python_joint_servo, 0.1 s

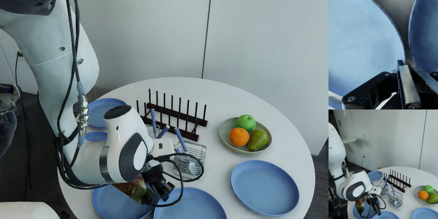R joints 38 35 -34 -151 -3 185 29, 417 -67 36, 9 -30 -95, 30 92 -26, 5. Camera 10 -251 710, 73 33 -60, 41 -91 0
arm.servo_j([0.663, 0.620, -0.600, -2.644, -0.048, 3.236, 0.499])
arm.gripper.move(0.005)

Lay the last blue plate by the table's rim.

arm.servo_j([0.626, 0.662, -0.598, -2.575, -0.038, 3.223, 0.492])
arm.gripper.move(0.000)
